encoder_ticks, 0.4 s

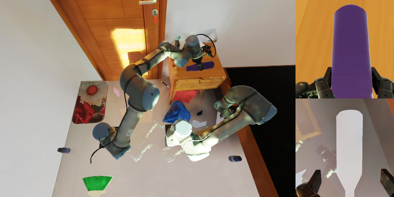R joints -152 -153 -101 -9 97 -41, 195 -853 148, 16 -6 -99, -37 -93 -1, 88. L joints -133 -131 -60 -55 72 33, 484 -480 641, 8 -49 -87, -99 -16 0, 59. Camera -196 -46 1429, 46 0 -89, -4 -100 -2
317,311,894,1948,3150,1579,88,540,562,1368,1421,2869,2429,59

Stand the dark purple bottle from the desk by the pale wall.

317,311,894,1948,3150,1579,88,543,572,1363,1414,2868,2431,20
